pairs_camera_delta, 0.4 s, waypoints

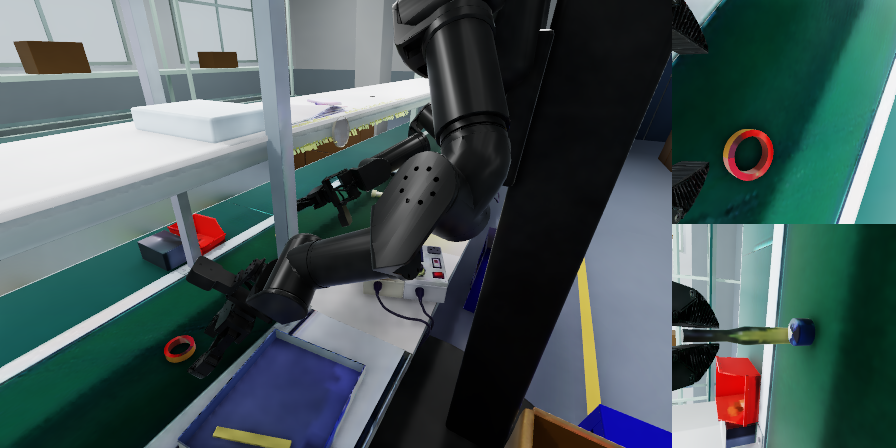R -167 -51 1137, -85 31 43, -27 44 -86, 13. L -279 267 666, -67 67 32, -4 -46 89, 91. Camera 595, 0 -89 -46

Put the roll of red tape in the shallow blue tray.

R: position x=+1 y=+0 z=+0 grip=-13 | L: position x=-69 y=-9 z=+57 rotation rx=+0.4 ry=-0.8 rz=-0.7 grip=+6
